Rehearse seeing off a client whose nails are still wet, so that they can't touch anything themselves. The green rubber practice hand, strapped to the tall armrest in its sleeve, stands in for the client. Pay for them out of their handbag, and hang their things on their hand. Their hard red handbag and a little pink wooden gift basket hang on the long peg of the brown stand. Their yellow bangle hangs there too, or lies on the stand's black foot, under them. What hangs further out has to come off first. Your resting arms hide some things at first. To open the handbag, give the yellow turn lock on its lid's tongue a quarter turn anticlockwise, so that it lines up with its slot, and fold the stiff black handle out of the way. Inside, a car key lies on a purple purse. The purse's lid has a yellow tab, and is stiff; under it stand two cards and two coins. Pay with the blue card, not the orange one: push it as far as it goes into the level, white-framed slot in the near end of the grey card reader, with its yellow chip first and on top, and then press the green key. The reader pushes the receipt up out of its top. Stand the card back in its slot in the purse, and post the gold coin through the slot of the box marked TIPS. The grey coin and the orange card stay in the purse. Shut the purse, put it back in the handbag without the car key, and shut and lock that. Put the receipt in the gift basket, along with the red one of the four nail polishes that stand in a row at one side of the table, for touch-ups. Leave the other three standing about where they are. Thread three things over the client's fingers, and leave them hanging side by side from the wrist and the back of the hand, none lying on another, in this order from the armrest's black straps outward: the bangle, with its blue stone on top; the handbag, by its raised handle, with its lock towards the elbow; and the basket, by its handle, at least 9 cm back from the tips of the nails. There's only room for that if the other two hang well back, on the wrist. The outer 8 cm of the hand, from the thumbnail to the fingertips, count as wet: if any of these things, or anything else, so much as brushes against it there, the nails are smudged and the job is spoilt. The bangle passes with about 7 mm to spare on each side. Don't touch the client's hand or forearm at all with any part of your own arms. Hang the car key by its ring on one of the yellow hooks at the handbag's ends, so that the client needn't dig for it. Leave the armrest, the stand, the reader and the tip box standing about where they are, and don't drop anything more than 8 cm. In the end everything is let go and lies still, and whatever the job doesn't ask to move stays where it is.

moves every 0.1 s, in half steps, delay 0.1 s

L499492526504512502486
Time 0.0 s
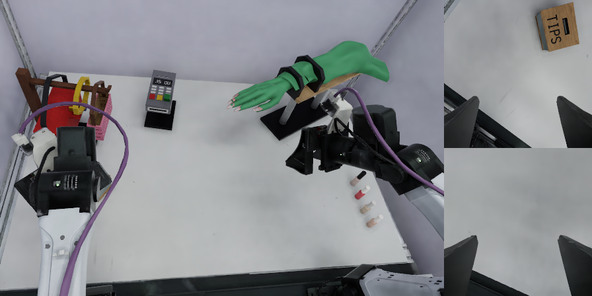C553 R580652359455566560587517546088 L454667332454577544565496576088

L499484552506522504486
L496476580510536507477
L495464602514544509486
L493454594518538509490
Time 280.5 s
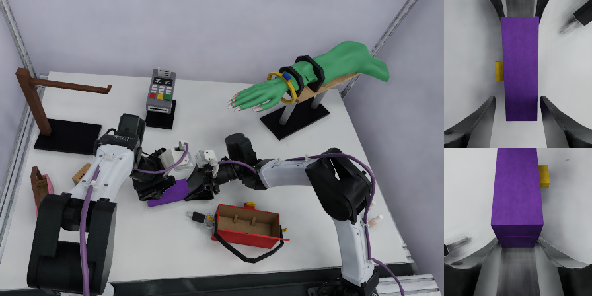C553 R514711359410529468466499594036 L499697352558578523533504406051

L504516498492496500500
L504516498492498500500
L502514498494498500500
L500508500
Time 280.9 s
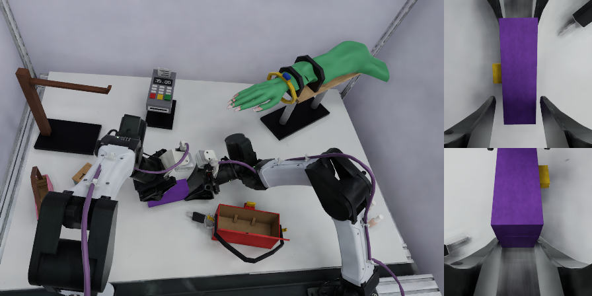C553 R514711359410529468466499594036 L499699352558579521533501406051

hold
hold
hold
L498500500500500500460
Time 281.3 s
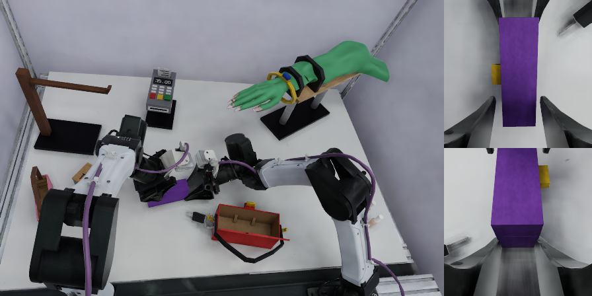C553 R514711359410529468466499594036 L499699352558579521534501406051

L498500500500500500460
L498500500500500500460
L498500500500500500465
L498500500500500500465
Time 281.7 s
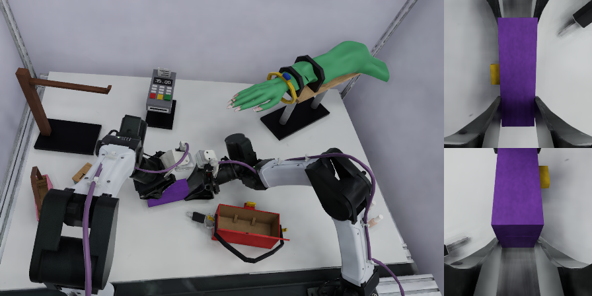C553 R514711359410529468467499594036 L499699352558579521534500406036

L498500500500500500465
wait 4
R500500498500500500515
R500500498500500500515
R500500498500500500515
hold
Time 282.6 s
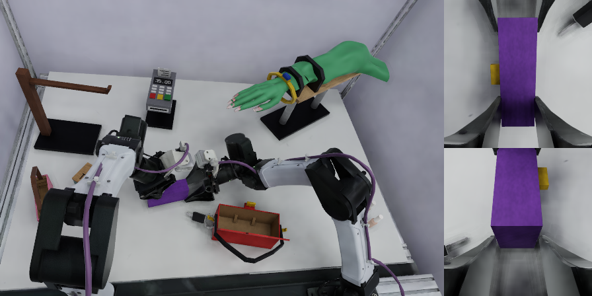C553 R514711359409528469467498594050 L499699352558579521534500406036

R502502498
R502502498
R502502498
R520498503
R536492508
R557482513498504500500
R573472512496508502500
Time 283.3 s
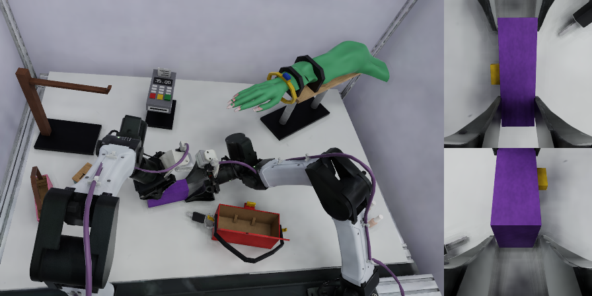C553 R516710361409528469467497594050 L499699352558579521534500406036

R589464510496514502500
R590462506496516504500
R584462502498516504500
R584462504498514504500 L518482497504504500490
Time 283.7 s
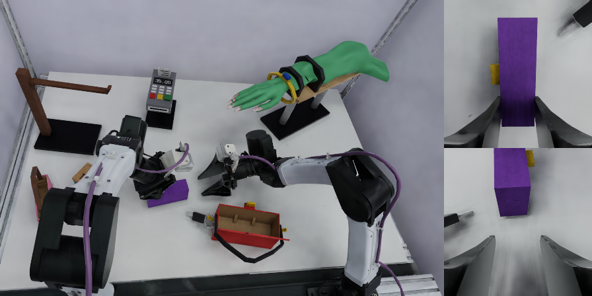C553 R528705364407527477475497597050 L499699352558579521534500406036

R584462504496514502500 L536466496506506498490
R588466502496514500500 L550450494508508498490
R592470495494514498500 L560430495512508497490
R591478487490512494500 L562416501514506495490
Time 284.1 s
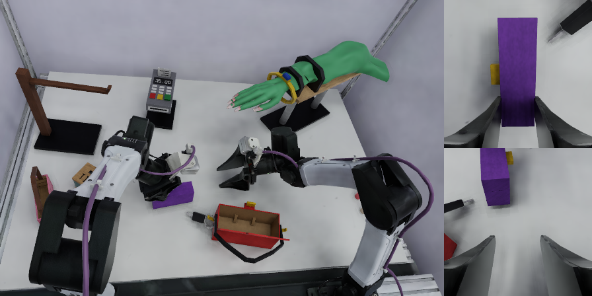C553 R541696368404525488486493599050 L505696349559579518529500404036

R589484484488510493500 L562406507516506495490
R569496479488506493500 L545422510514502495490
R569500473486506493500 L546428504512502497490
R572502466484508491500 L550432498510502498490
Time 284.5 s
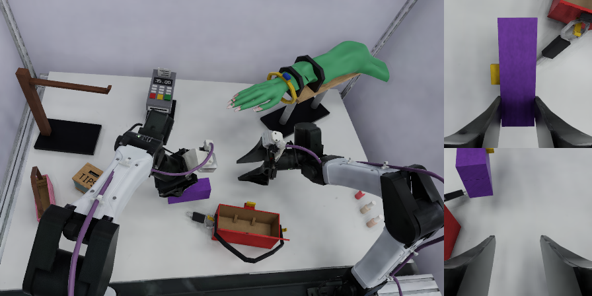C553 R553689371403526496494492600050 L514686349562576519524505403036

R584498464484510491500 L562424495510506498490
R568498467486508493500 L552430499510504498490
R570498466486508495500 L552434495508506498490
R570504461484508495500 L553442485504506498490
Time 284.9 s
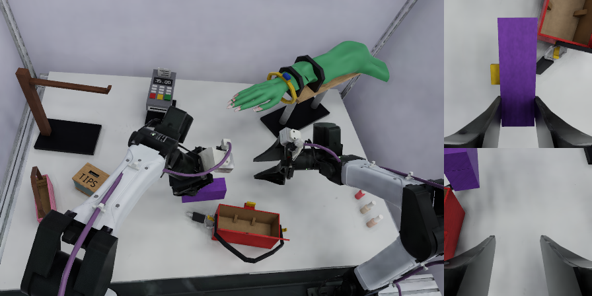C553 R563684371404528504502492600050 L523679346565575516518506402036

R580504458482510493500 L565442475504510500490
R564506461484508495500 L557452479504508500490
R564502461484508497500 L557460479500508500490
R564500459482508497500 L559466477498508502490
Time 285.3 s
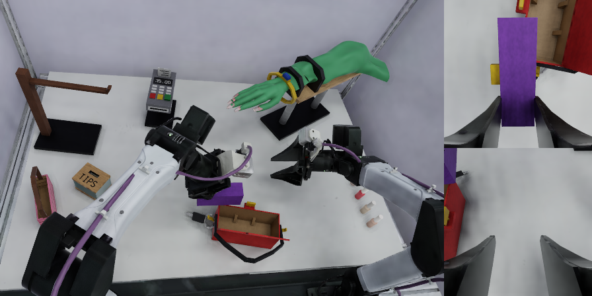C553 R574681369405530511509492599050 L532673340566574510509506401036

R576496458482510497500 L571468472496512502490
R562496463484508499500 L561476479498510502490
R560486465486508499500 L561496485494510506490
R560478467488508501500 L562512491493508510490
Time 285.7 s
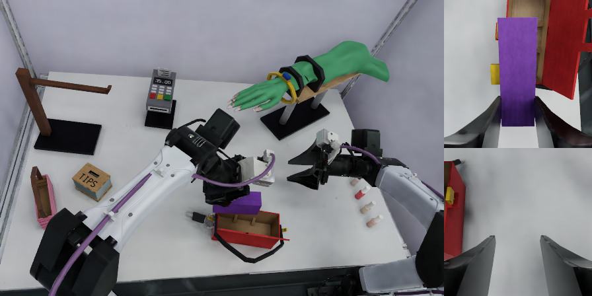C553 R584679367407533517516495598050 L541670335566575503500504400036

R571470468488510501500 L576518492493512512490
R581464470488514503500 L566528495496510510490
R572466464488512503500 L544530500498504506490
R558472461486508505500 L525528511502498504490
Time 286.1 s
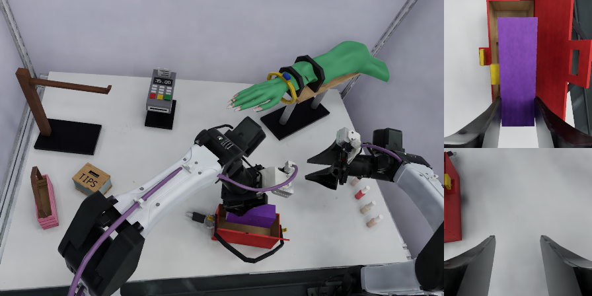C553 R598673367411536527526494596050 L551675330561579492491497400036

R544478460486506505500 L519524519
R532480464488504507500 L517522519
R522486467486502509500 L513520517
R517488471488502509500 L511514513
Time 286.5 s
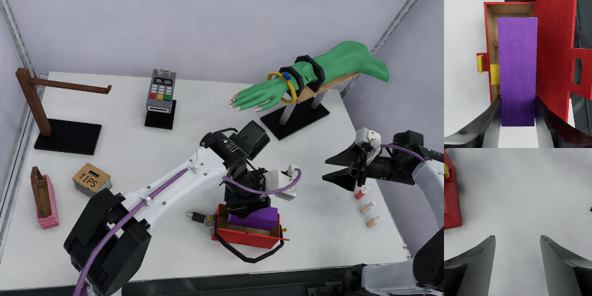C553 R607670364413538531531493595050 L552676331561579493492497400036

R513490475489502511500 L509512514
R511494479487502511500 L509512514
R509494482487502511500 L507512512
R507494486489502511500 L504508508
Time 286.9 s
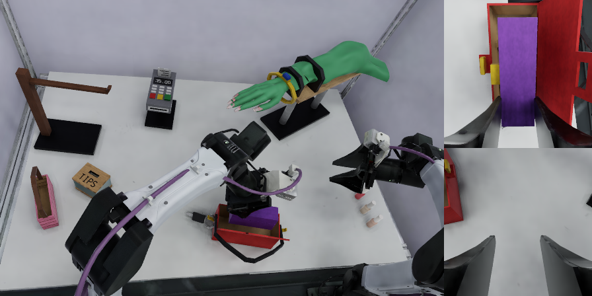C553 R610668363414539533533492594050 L553677332561579494493498400036

R507496486487502511500 L502502504
R505498486487502511500
R501500488487500511500
R495504488487500511500
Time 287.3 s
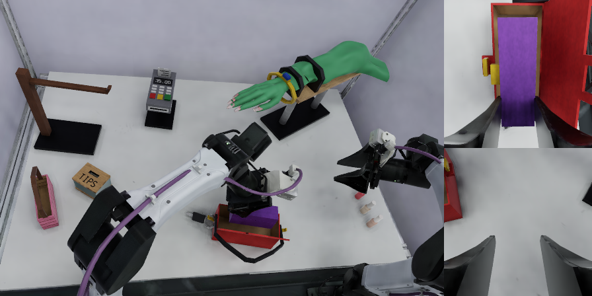C553 R612667363415539534534492594050 L553678333561579495494499400036

R494506490487500511500
R494504490487500511500
R494504490487500511500
R494504492489500511500
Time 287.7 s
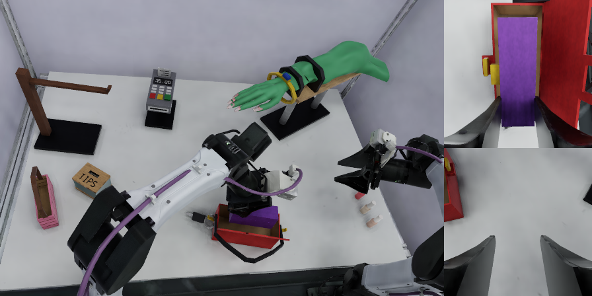C553 R612667362414539533534495594050 L553678333561579495494499400036

R496500494492500508500
R498496496498500506500
R498496498
hold
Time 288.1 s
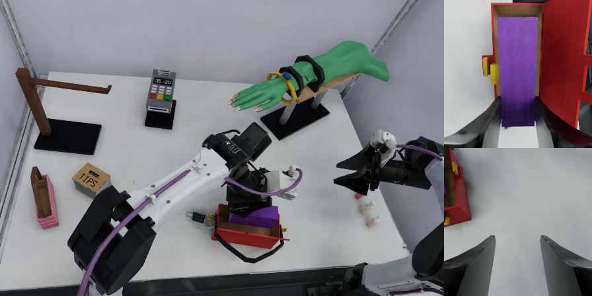C553 R611667361413537532534499594050 L553678333561579495494499400036

hold
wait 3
L500518496500502502490
L500538492
L500554492
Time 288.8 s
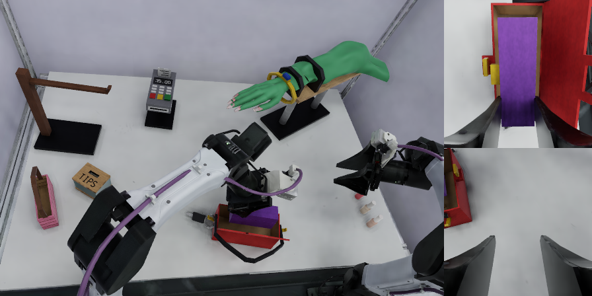C553 R611667361412536532534499594050 L553679333561579495493499400036

L500564494
L504556504
L508550510506500498490
L509548512506500498490
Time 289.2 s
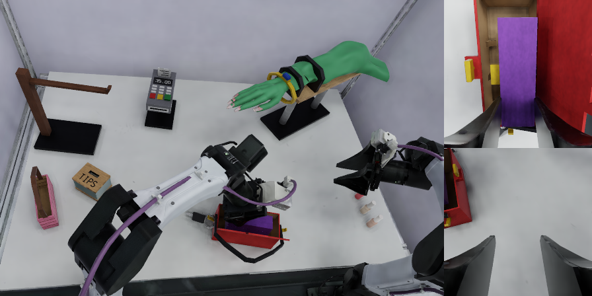C553 R611667361412536532534499594050 L552687331559580493492497400036

L507546512
L505544512
L504532510
L502528510
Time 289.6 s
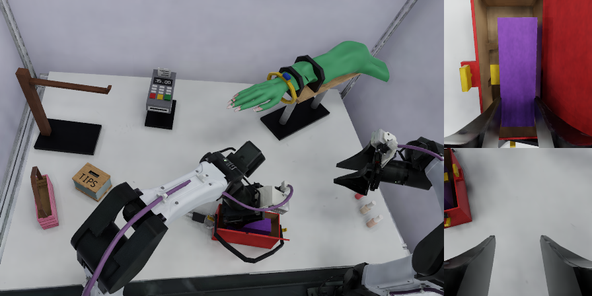C553 R611667361412536532534499594050 L553693331560580493492497400036

L502526510
L500530508
L498534506
L498536506
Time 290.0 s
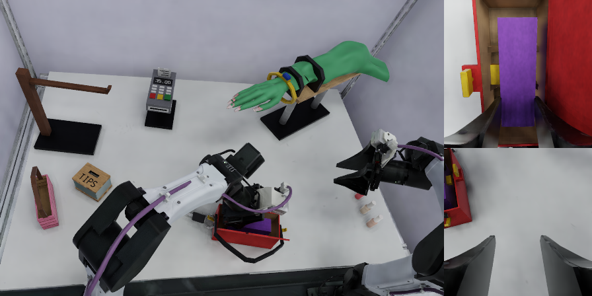C553 R611667361412536532534499594050 L553695332560580494492498400036

L498530506
L498522506
L496518504
L496516504
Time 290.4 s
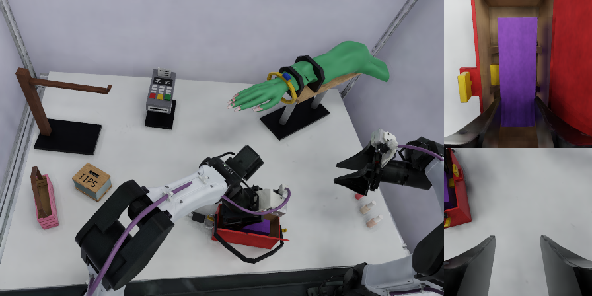C553 R611667361412536532534499594050 L554697332560580494492499400036

L496516504
L496516504
L496514502
L496510500
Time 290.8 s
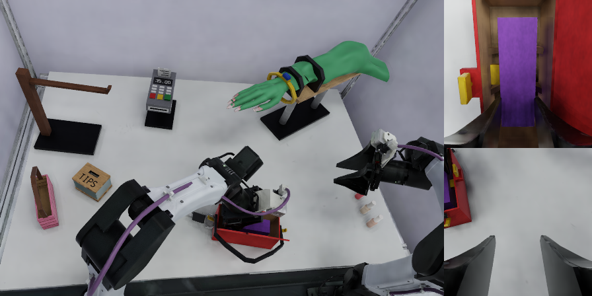C553 R611667361412536532534499594050 L554698332560580494492499400036

L498504500
hold
hold
L500500500502500500514
L500500500502500500509
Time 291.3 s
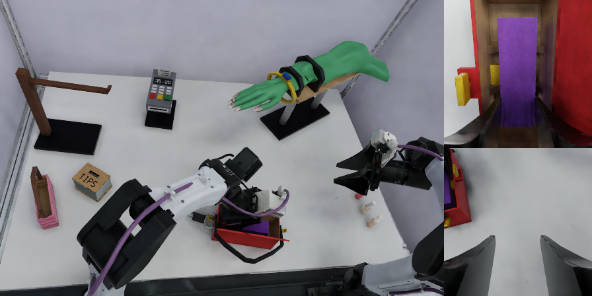C553 R611667361412536532534499594050 L553699332560580494492499400036

L498500502500500500508
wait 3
L500472498
L500446498
L496416500502496498500
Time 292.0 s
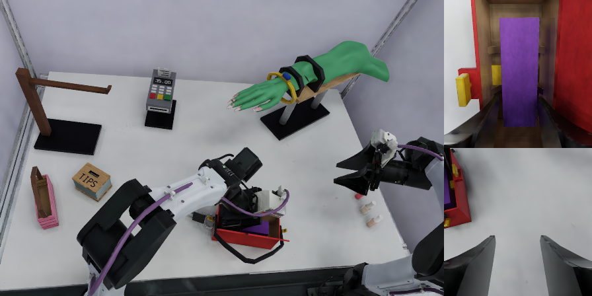C553 R611667361412536532534499594050 L553698332559580494492498400044

L492392504506492494500
L482378503511480485500
L470370499515468479500
L462374498517458475500
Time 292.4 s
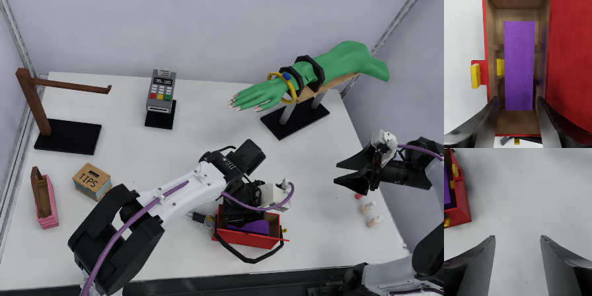C553 R611667361412536532534499594050 L553685332563577501497503400044

L456392492515454473500
L459420486513452475500
L463438484513450473500
L471452479515448473500
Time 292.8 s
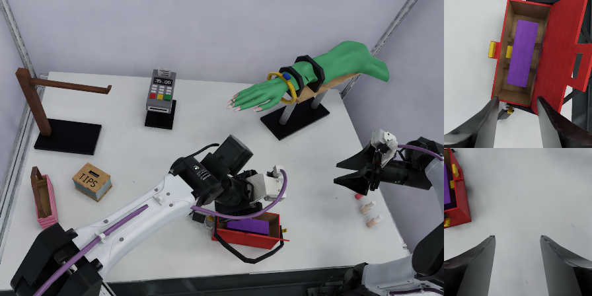C553 R611667361412536532534499594050 L547672330570570518515510402044

L477456473517448471500
L487460471518448469500
L489466475520446469500
L491474478520442469500
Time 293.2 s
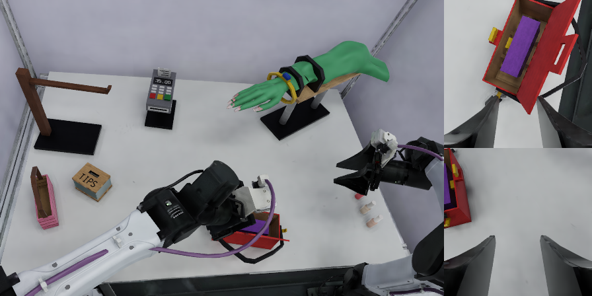C553 R611667361412536532534499594050 L543669322571560537535515408044

L491478480518440469500
L493480484518436469500
L493480486518432469500
L495482488517428469500
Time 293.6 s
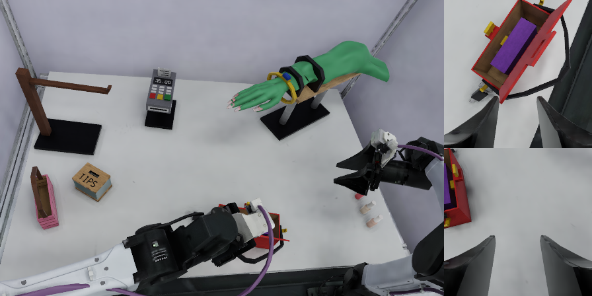C553 R611667361412536532534499594050 L543670313568550554553518417044

L494482490517426469500
L496486496517424469500
L498492498517424471500
L504492502518424469500
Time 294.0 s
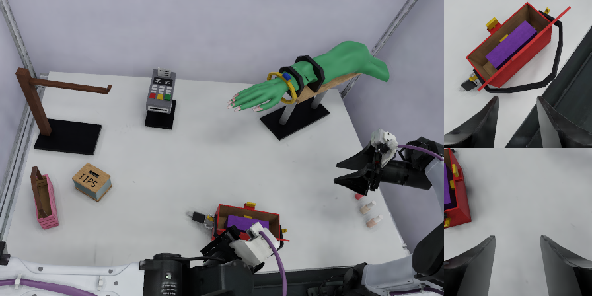C553 R611667361412536532534499594050 L546671306556542571572518433044

L510484506520426465500
L521470515522428461500
L527466521524432459500
L528466531524438461500
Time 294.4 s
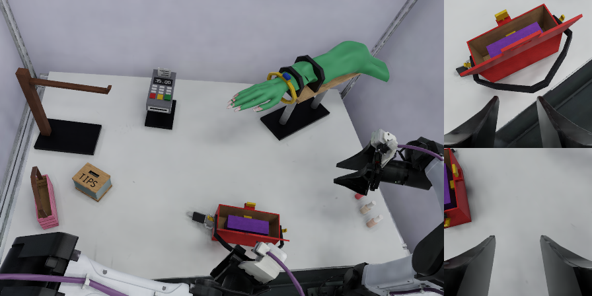C553 R611667361412536532534499594050 L552676304536534587589515457044

L522468535524448467500
L514468535525456471500
L501464530521468479500
L496464532519476485524
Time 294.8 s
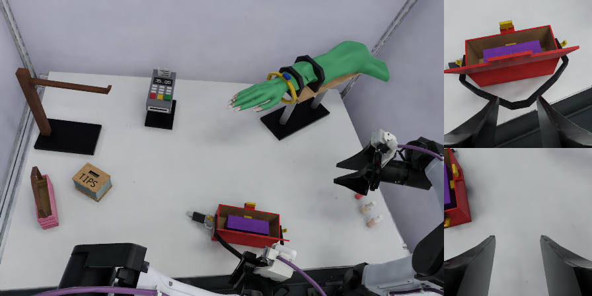C553 R611667361412536532534499594050 L559677307519526595598505479044

L490466533517482489524
L494466534518484491518
L502468532518486493500
L506470532518486495500
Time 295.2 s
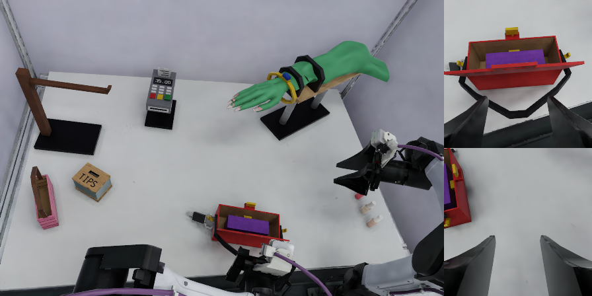C553 R611667361412536532534499594050 L559676310513523597599501487067

L505470530518488495500
L505468528516488495500
L501466522516490495500
L503464516514492495500
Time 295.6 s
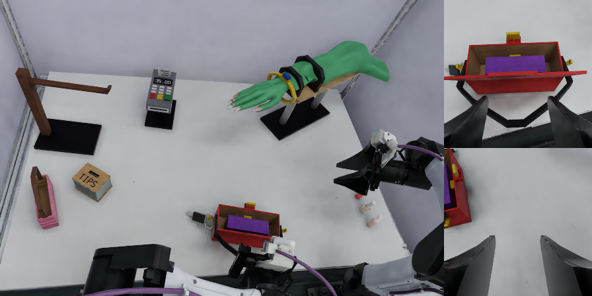C553 R611667361412536532534499594050 L560677312510522597600500490067

L497466514514494497500
L495468514514494499500
L495468514514494499500
L493470514514494501500
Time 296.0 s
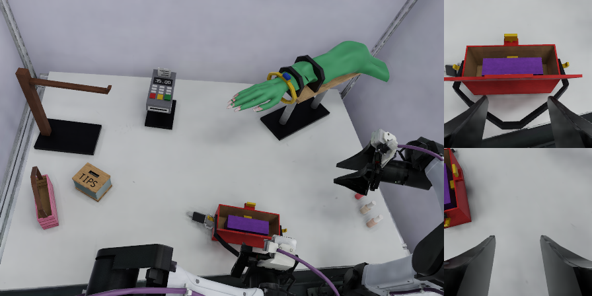C553 R611667361412536532534499594050 L561676312510521597600498491067

L495472512514496499500
L496480510510496502500
L496488504506498502500
L498494502
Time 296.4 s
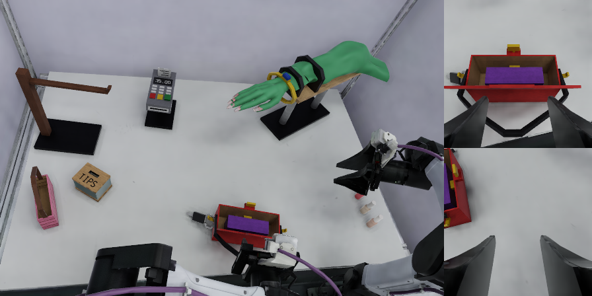C553 R611667361412536532534499594050 L560673314508516598600498492067

hold
hold
L502504498
L502504498
L502504498
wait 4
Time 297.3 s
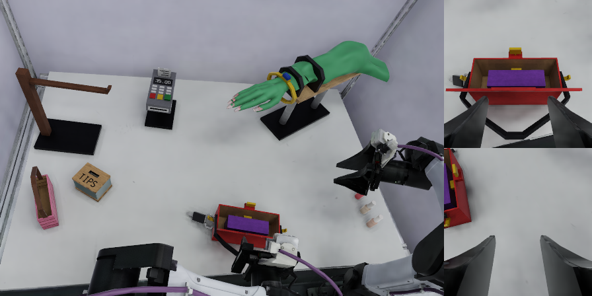C553 R611667361412536532534499594050 L560672314507515599600499493067

L500502508502500498500
L499504516504500498500
L495504520506500500500
L489504523508500500500
L491490522510502498500
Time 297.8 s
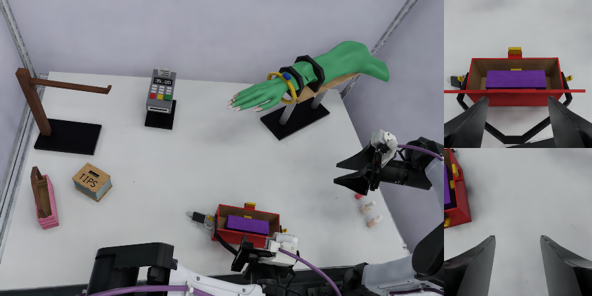C553 R611667361412536532534499594050 L560675316507514599600501493067

L493484522512502493500
L495482522512500493500
L501480516508500492500
L502480510506500494500
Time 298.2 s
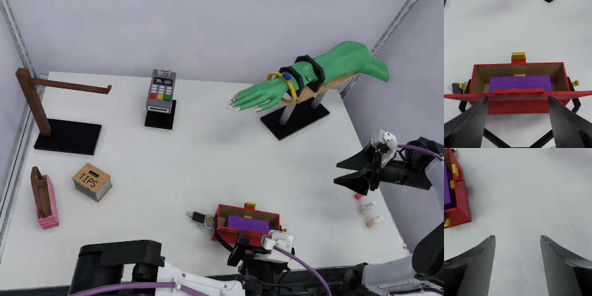C553 R611667361412536532534499594050 L559676319508510599600501492067

L498484504504500494500
L492490502
L488492503
L486494503
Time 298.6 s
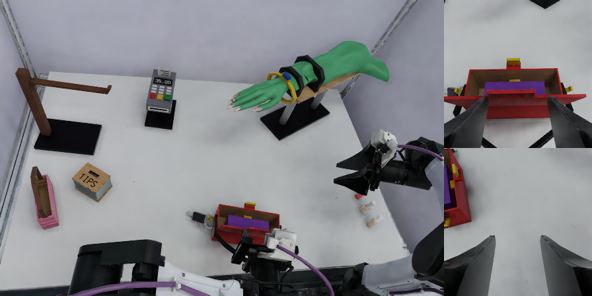C553 R611667361413536532534499594050 L561674319509509599600499491067

L488494503
L494496502
L498498500
hold
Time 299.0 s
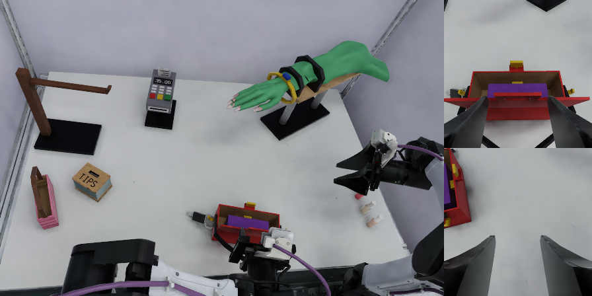C553 R611667361413536532534499594050 L559673320508508599600498492067

L498504500
L498504500
hold
hold
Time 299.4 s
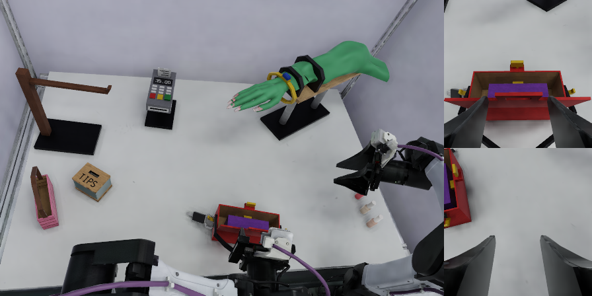C553 R611667361413536532534499594050 L559673320508508599600498492067

hold
hold
L502500500500500500460
L502500500500500500460
L502500500500500500460
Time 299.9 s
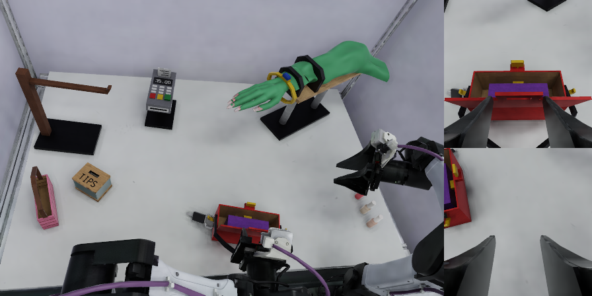C553 R611667361413536532534499594050 L559673320508508599600498492046

L502500500500500500460
L502500500500500502460
L502500500500500500460
L502500506490500502490
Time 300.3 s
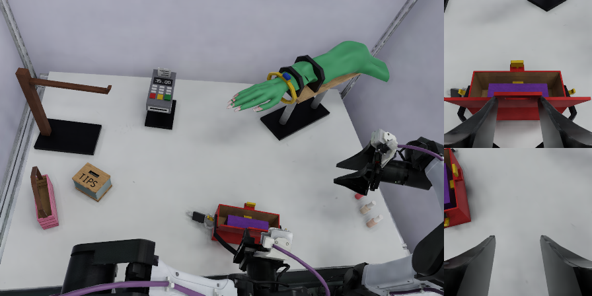C553 R611667361413536532534499594050 L559673320508508599600498492046

L503498514480500503490
L505496524466500504490
L505498530456502504490
L505506530450504506490
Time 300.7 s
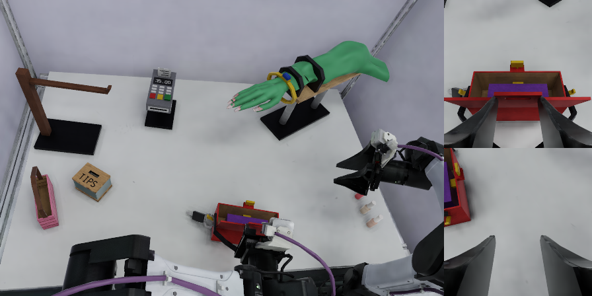C553 R611667361413536532534499594050 L559671323507516599600498494046

L507514526446506507490
L509520522442506507490
L511524521440506507490
L513528519440508507490
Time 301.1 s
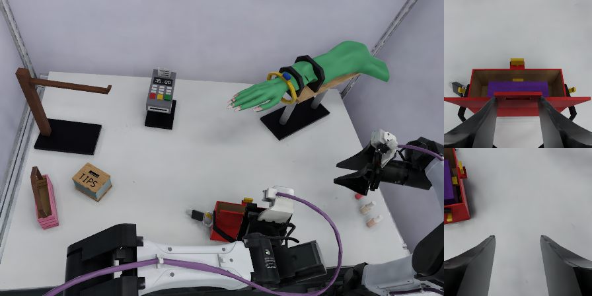C553 R611667361413536532534499594050 L559670331505540591600499495046

L513530517440508507490
L515534513438508507490
L517536513438508507490
L517536511438510505490
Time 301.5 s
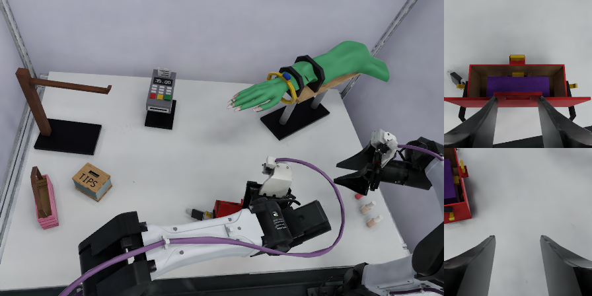C553 R611667361413536532534499594050 L559671336503559580600500496046

L514538509438510505490
L514538505438510505490
L514536503440510505490
L514530495452510504490
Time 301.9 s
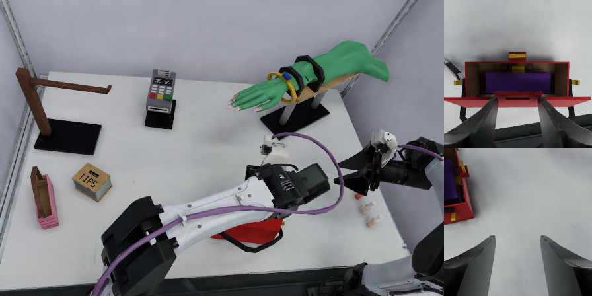C553 R611667361413536532534499594050 L560675342501580560600501497046

L511526489458510502490
L509522488462510502490
L510518492464510502490
L510516494468508502490
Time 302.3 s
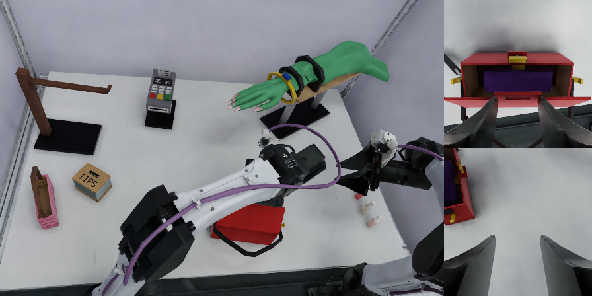C553 R611667361413536532534499594050 L560678344501589546600502496046

L510516492468508500490
L510516492468508500490
L509514490470508499490
L509510488476506499490
